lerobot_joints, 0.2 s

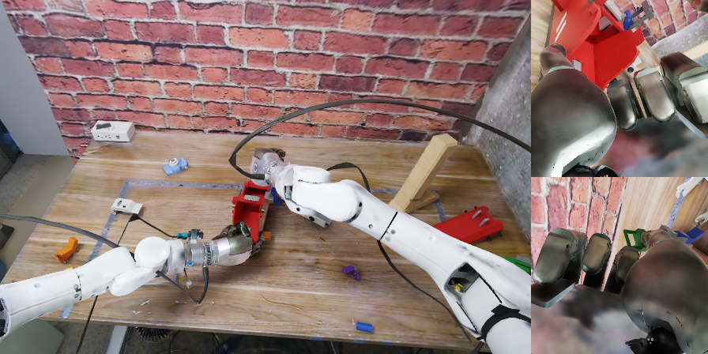R joints 1 -36 -68 -101 -79 16 38, 675 -10 199, 63 -30 -72, -52 -85 -10, 9, tips 4 -152 240, 3 -168 242, 12 -136 156, 36 -137 150, 50 -146 133. L joints 12 59 84 -98 132 10 17, 578 71 70, 96 -13 -25, -14 -99 0, 74, tips -50 130 231, -50 219 227, -16 150 130, 6 152 125, 21 163 111. Camera 35 -25 880, 68 4 -74, 7 -100 0
{"right_j1.pos": 1.2, "right_j2.pos": -36.2, "right_j3.pos": -67.7, "right_j4.pos": -100.6, "right_j5.pos": -79.4, "right_j6.pos": 15.8, "right_j7.pos": 38.3, "right_grip.pos": 9, "right_thumb_x.pos": 4.2, "right_thumb_y.pos": -151.6, "right_thumb_z.pos": 240.4, "right_index_x.pos": 3.4, "right_index_y.pos": -167.7, "right_index_z.pos": 242.2, "right_middle_x.pos": 12.1, "right_middle_y.pos": -136.3, "right_middle_z.pos": 155.8, "right_ring_x.pos": 36.1, "right_ring_y.pos": -137.3, "right_ring_z.pos": 149.7, "right_little_x.pos": 49.9, "right_little_y.pos": -145.9, "right_little_z.pos": 132.7, "left_j1.pos": 11.8, "left_j2.pos": 59.2, "left_j3.pos": 83.6, "left_j4.pos": -97.8, "left_j5.pos": 132.2, "left_j6.pos": 9.9, "left_j7.pos": 17.1, "left_grip.pos": 77, "left_thumb_x.pos": -49.9, "left_thumb_y.pos": 130.3, "left_thumb_z.pos": 231.4, "left_index_x.pos": -50.1, "left_index_y.pos": 219.1, "left_index_z.pos": 227.2, "left_middle_x.pos": -16.0, "left_middle_y.pos": 150.0, "left_middle_z.pos": 130.3, "left_ring_x.pos": 5.8, "left_ring_y.pos": 151.7, "left_ring_z.pos": 124.8, "left_little_x.pos": 20.9, "left_little_y.pos": 163.2, "left_little_z.pos": 111.0}

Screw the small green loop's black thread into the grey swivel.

{"right_j1.pos": 1.4, "right_j2.pos": -36.0, "right_j3.pos": -68.6, "right_j4.pos": -99.5, "right_j5.pos": -81.5, "right_j6.pos": 16.1, "right_j7.pos": 36.4, "right_grip.pos": 0, "right_thumb_x.pos": 4.2, "right_thumb_y.pos": -151.5, "right_thumb_z.pos": 240.5, "right_index_x.pos": 3.4, "right_index_y.pos": -167.7, "right_index_z.pos": 242.2, "right_middle_x.pos": 12.1, "right_middle_y.pos": -136.2, "right_middle_z.pos": 155.9, "right_ring_x.pos": 36.1, "right_ring_y.pos": -137.3, "right_ring_z.pos": 149.7, "right_little_x.pos": 49.9, "right_little_y.pos": -145.9, "right_little_z.pos": 132.7, "left_j1.pos": 11.7, "left_j2.pos": 59.3, "left_j3.pos": 83.7, "left_j4.pos": -97.9, "left_j5.pos": 132.0, "left_j6.pos": 9.6, "left_j7.pos": 17.3, "left_grip.pos": 32, "left_thumb_x.pos": -49.9, "left_thumb_y.pos": 130.2, "left_thumb_z.pos": 231.4, "left_index_x.pos": -50.0, "left_index_y.pos": 219.0, "left_index_z.pos": 227.2, "left_middle_x.pos": -16.0, "left_middle_y.pos": 149.9, "left_middle_z.pos": 130.4, "left_ring_x.pos": 5.8, "left_ring_y.pos": 151.7, "left_ring_z.pos": 124.7, "left_little_x.pos": 20.9, "left_little_y.pos": 163.2, "left_little_z.pos": 111.0}
